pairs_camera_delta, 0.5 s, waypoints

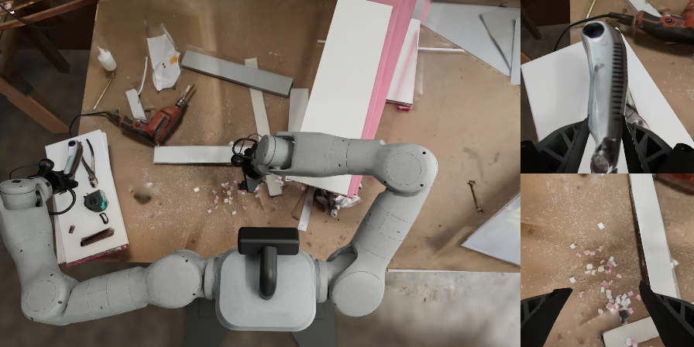R -64 4 1136, -43 22 88, 11 -95 29, 71. L -645 -3 1195, 0 -28 96, 99 12 3, 30. Camera 1306, 0 -31 -95

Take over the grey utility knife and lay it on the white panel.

R: position x=+1 y=+3 z=+1 rotation rx=-0.5 ry=+0.2 rz=-0.3 grip=+1 | L: position x=-62 y=+18 z=+70 rotation rx=+0.9 ry=-4.9 rz=-24.7 grip=-30
